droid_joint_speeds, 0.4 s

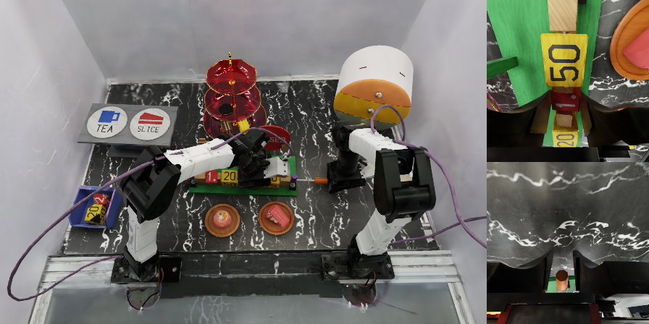R joints 5 98 58 -57 8 96, 255 -274 21, -11 -15 -98, -99 2 10, 36. L joints -47 112 79 -37 13 43, 272 -11 37, 7 -39 -92, -100 3 -9, 44. Camera -189 3 940, 51 1 -86, -1 -100 -2

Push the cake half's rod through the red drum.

[0.00, 0.01, 0.00, 0.00, 0.00, -0.01, 0.71, 0.00, 0.00, 0.00, 0.00, 0.00, 0.00, 0.63]
